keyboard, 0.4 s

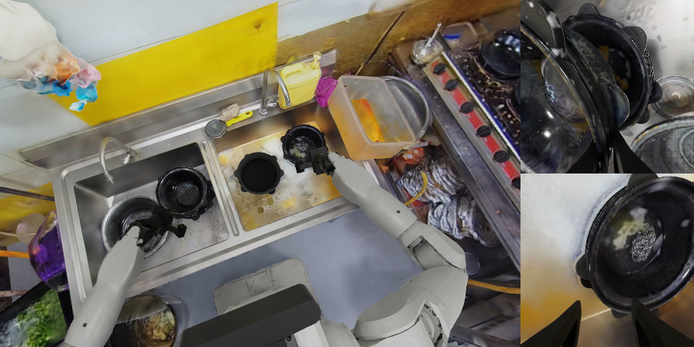R 230 1141 421, -8 92 38, -28 -39 88, 42. L -348 1111 193, 22 85 49, -35 53 -77, 10. Camera 1312, 0 95 30, 100 0 0

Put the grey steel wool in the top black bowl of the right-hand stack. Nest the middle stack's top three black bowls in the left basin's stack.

R> a1 f10 i1 x1 L> a1 f9 s1 x10
